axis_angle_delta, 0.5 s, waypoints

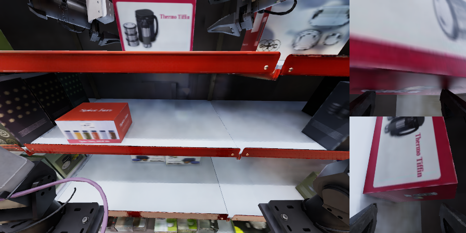R 296 -76 762, 58 78 -25, 38 1 92, 61. L 393 207 739, 62 -75 -23, -36 0 -93, 64. Camera -94 29 691, 85 -1 -53, -1 -100 1

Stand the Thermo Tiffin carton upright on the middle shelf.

right position: 1.4 -0.2 0.1; rotation: 0.01 0.11 0.99 2.3; gripper: 6.1
left position: -0.3 -0.2 -0.5; rotation: -0.06 0.66 -0.75 1.5; gripper: 6.5
